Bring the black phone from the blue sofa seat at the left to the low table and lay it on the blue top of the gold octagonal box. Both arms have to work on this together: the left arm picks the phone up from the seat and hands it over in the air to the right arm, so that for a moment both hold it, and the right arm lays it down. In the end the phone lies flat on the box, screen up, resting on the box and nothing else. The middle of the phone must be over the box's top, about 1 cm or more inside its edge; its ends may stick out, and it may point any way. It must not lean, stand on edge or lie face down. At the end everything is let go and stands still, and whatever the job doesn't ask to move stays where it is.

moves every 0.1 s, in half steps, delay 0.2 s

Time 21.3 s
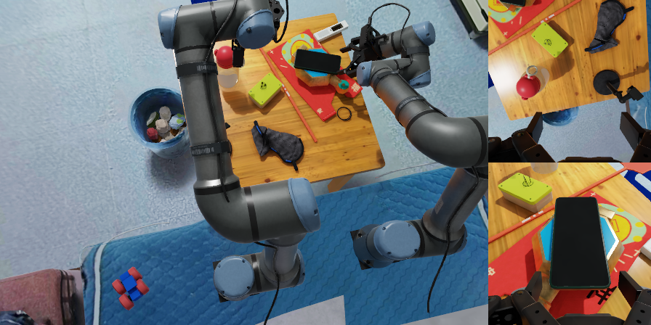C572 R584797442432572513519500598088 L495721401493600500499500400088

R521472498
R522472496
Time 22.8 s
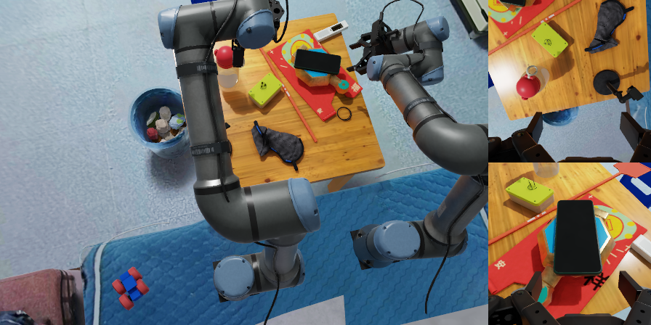C572 R589791441432572513519500598088 L495721401493600500499500400088

hold
hold
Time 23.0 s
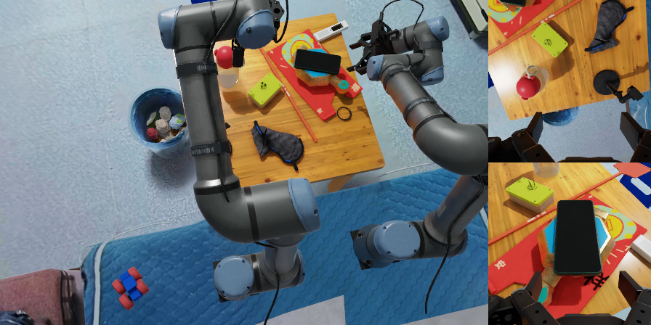C572 R589791441432572513519500598088 L495721401493600500499500400088

hold
hold
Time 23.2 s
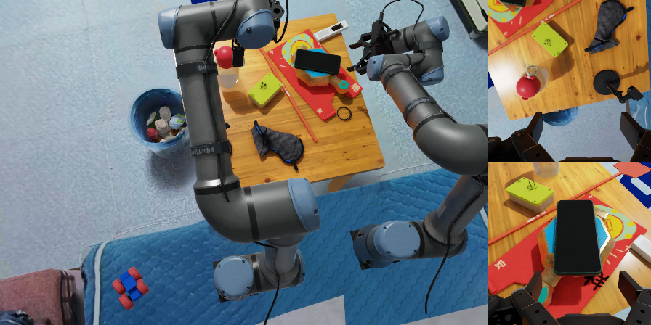C572 R589791441432572513519500598088 L495721401493600500499500400088

hold
hold
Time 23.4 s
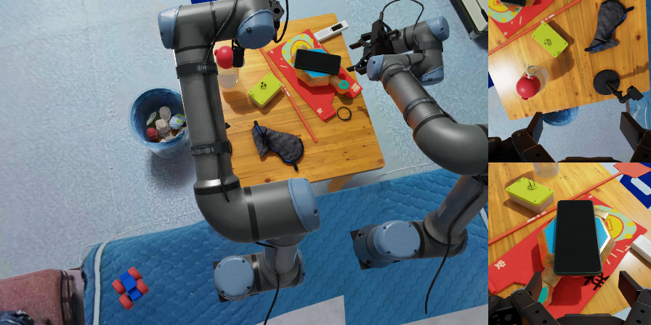C572 R589791441432572513519500598088 L495721401493600500499500400088

done
